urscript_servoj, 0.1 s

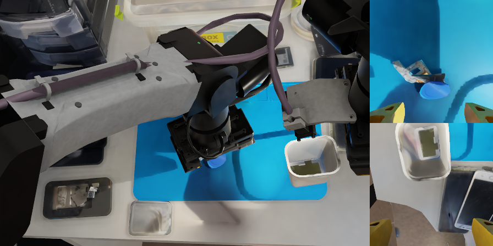R joints 37 96 80 -74 1 -57, 243 -134 141, 1 -1 -100, 100 6 0, 70. L joints -45 113 78 -55 0 -70, 254 57 40, 0 1 -100, 43 -90 -1, 50. Camera -1 -2 702, 41 15 -90, 6 -99 -13
servoj([0.6392, 1.6799, 1.4027, -1.2983, 0.0154, -0.9969]) # right
rq_move(66) # right
servoj([-0.7837, 1.9740, 1.3654, -0.9686, 0.0037, -1.2293]) # left
rq_move(118) # left

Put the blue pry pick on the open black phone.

rq_move(65) # right
servoj([-0.7848, 1.9874, 1.3516, -0.9414, 0.0063, -1.3429]) # left
